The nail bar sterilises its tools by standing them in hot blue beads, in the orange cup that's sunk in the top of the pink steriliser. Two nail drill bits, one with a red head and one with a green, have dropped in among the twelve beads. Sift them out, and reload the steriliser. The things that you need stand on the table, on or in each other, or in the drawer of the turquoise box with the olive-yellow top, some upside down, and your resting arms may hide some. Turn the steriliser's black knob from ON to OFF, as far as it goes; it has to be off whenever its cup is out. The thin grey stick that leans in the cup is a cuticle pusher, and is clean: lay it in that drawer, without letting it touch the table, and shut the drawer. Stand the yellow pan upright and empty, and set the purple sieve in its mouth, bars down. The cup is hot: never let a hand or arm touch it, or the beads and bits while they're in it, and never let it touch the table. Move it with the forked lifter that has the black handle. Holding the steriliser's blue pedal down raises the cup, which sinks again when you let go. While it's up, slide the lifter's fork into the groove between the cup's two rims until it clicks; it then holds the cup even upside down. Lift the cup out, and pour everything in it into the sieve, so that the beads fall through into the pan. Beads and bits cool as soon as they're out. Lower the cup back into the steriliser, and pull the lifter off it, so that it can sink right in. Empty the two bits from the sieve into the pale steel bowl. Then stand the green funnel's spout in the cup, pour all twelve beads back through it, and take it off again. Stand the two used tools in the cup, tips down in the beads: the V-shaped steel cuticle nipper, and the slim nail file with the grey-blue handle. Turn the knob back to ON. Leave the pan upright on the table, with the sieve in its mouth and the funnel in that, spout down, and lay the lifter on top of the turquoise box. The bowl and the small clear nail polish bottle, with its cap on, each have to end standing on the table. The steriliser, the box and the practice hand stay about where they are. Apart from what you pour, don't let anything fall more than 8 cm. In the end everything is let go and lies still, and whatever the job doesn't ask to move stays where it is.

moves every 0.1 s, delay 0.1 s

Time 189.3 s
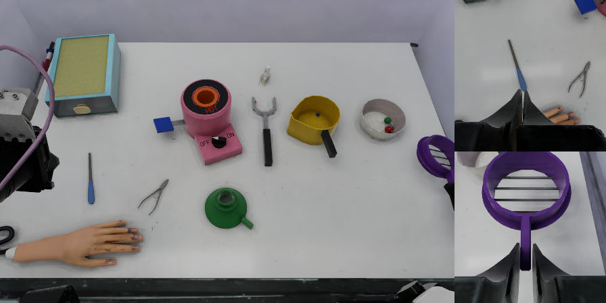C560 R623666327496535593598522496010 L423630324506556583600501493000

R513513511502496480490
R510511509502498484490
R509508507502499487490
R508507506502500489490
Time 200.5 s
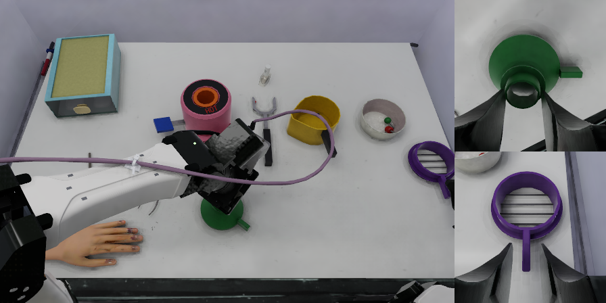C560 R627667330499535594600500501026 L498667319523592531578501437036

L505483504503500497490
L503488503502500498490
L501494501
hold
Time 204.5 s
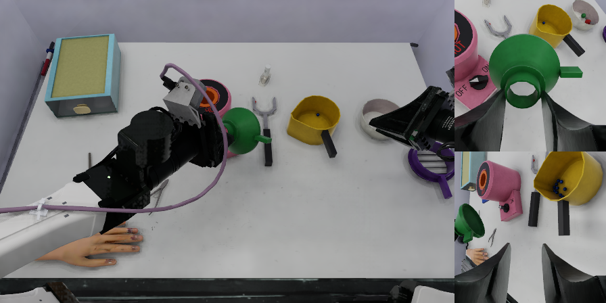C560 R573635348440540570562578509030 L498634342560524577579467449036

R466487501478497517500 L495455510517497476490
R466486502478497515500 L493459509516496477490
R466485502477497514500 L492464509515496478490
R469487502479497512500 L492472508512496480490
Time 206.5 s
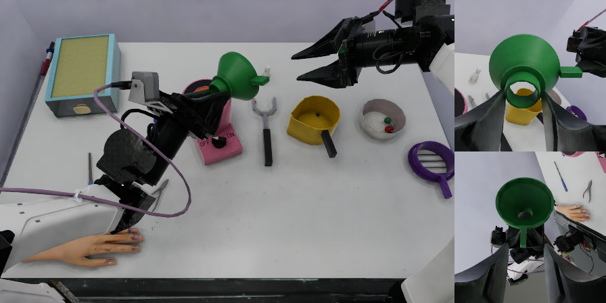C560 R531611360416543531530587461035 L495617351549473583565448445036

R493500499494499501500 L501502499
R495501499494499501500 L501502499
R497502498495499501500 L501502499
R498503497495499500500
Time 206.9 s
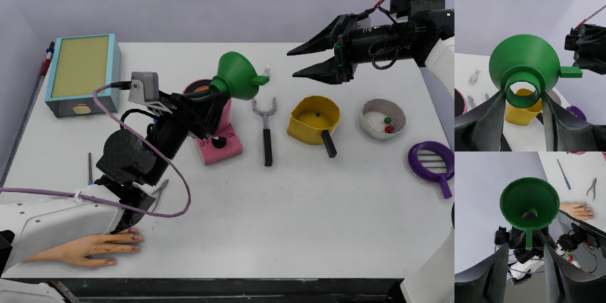C560 R529610361415543530530587460035 L495617351549473583565448445036

R499504496495499500500
R499504497496500500500
R499505497496500500500
R500504497496500500500
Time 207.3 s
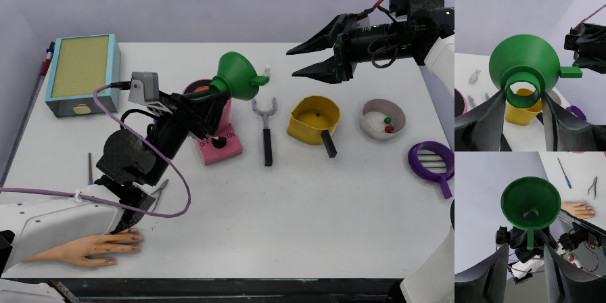C560 R529609361415543530530586459035 L495617351549473583565448444036

R500504497497500500500
R500504498
R500503499
R500502500
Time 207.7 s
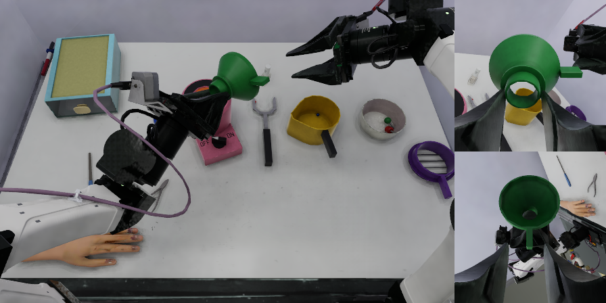C560 R529610360415544529530585457035 L495617351549473583565448444036

R500502500
R500502499
R500502499
R500502500
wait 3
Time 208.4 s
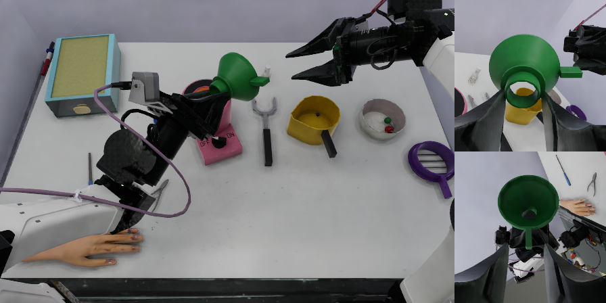C560 R529611360415544528530585456035 L495617351549474583565448444036

hold
R489501495
R479503490502500501500
R480502490
R480493490506501500500
R486483496510503500500
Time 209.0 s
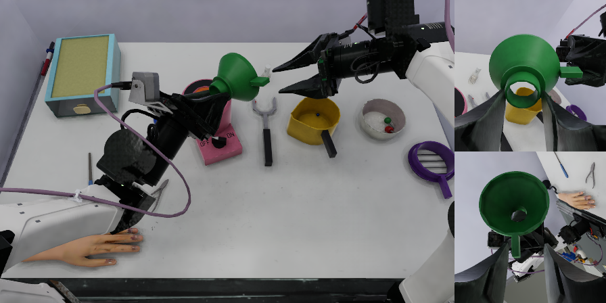C560 R523616356414545523530582451035 L495617351549474583565448445036

R487484497510504500500
R487487497508504499500
R490489499507504499500
R493490501507504499500
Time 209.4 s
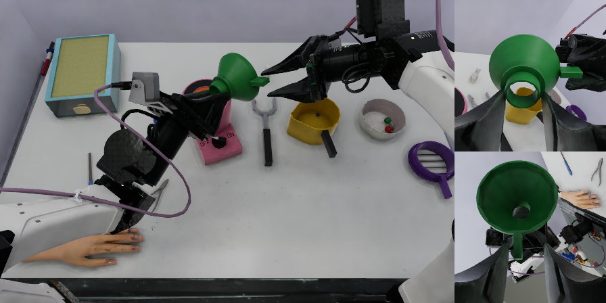C560 R517615353413544523530583454035 L495617351549474583565448445036

R495490501507504499500
R495489501507504499500
R494488501507504499500
R495488500507504499500
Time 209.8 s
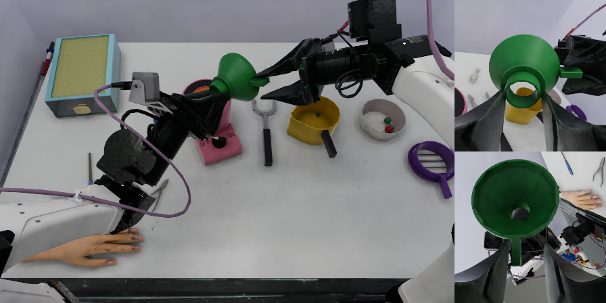C560 R514616352413544523529583453035 L495617351549474583565448445036

R498489501507504499500
R501489503507504499500
R503488504507504499500
R503488504507504499500
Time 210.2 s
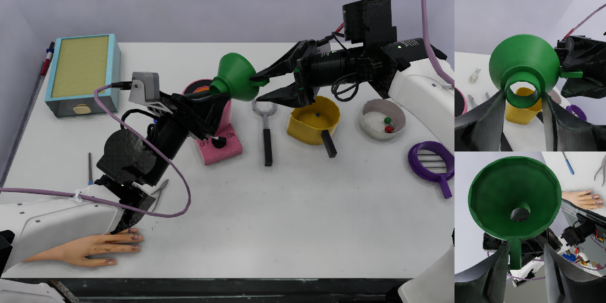C560 R512616352413544523529583453035 L495617351549474583565448445036

R503488504507503499500
R503488503507503499500
R503489503507503499500
R502491502505502499500
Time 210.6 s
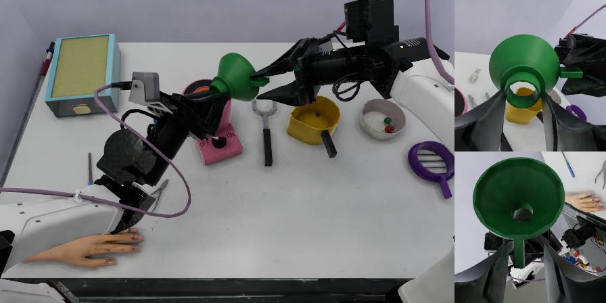C560 R513615352414544525529584454035 L495617351549474583565448445036

R501496502503501500500
R500501502
R500503502
R500503501
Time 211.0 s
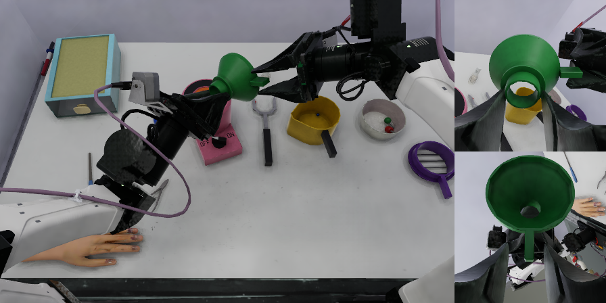C560 R513612352414543529529586458035 L495617351549474583565448445036

R500503501
R500503501
R500503501
R500503501
R500503501
R500503501
R500503501
R500503501
R500503501
hold
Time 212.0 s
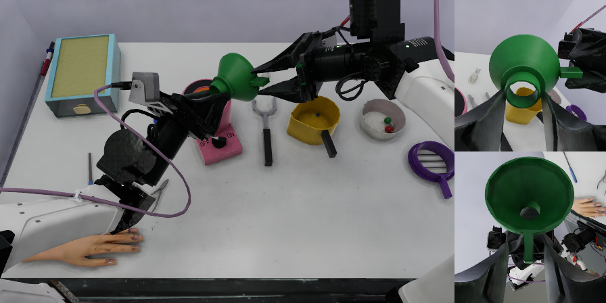C560 R513612353414543529529586458035 L495617351549474583565448445036

hold
hold
hold
R500499499500500500465
R500499499500500500465
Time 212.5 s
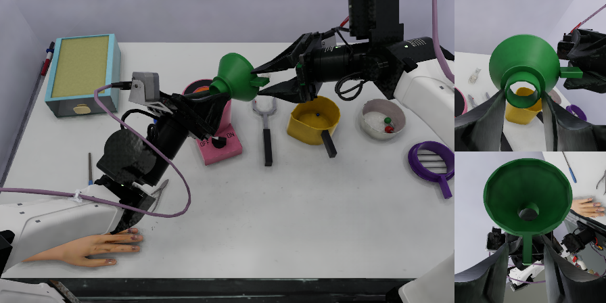C560 R513613353414543529529586458028 L495617351549474583565448445036

R500499499500500500478
R500499499500500500491
R500499499500500500491
R500499499500500500491
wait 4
L500500500500500500519
L500500500500500500519
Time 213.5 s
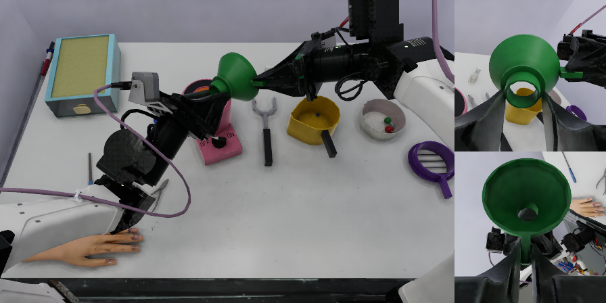C560 R513613353414543529529586458009 L495617351549473583565448445037

L500500500500500500519
hold
hold
hold
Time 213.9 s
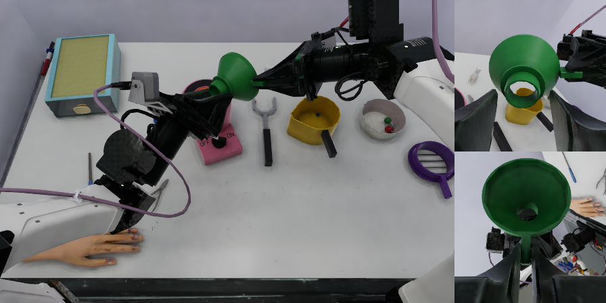C560 R513613353414543529529586458009 L495617351549473583565448444054

hold
L495498497
L491496494
L484493489
L480494489
L480497491497499502500
L483502494496499502500
